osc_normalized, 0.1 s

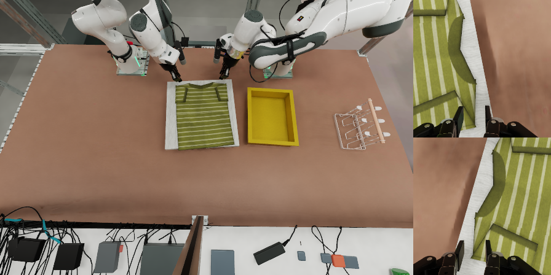R 228 -138 180, -8 27 -96, 95 31 1, 33. L 204 105 178, -4 -27 -96, -99 12 1, 33. Camera 839 25 936, -32 0 -95, -1 100 0

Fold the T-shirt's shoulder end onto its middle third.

[-0.001, 0.029, -0.063, 0.001, 0.005, -0.014, 0.24, 0.013, -0.012, -0.064, -0.001, 0.000, -0.008, 0.25]
